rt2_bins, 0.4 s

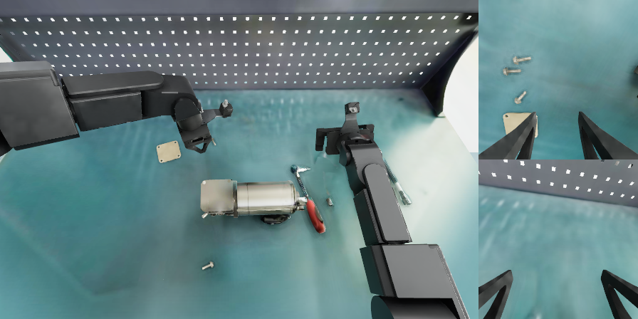R 610 -265 75, 85 -9 -52, -2 -99 14, 99. L 553 135 96, -1 -7 -100, -93 -37 3, 46. Base. Camera 217 26 578, 51 0 -86, -1 -100 0

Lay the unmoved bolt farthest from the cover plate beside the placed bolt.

0 128 128 128 128 128 128 1 181 100 101 136 127 139 139 128 128 128
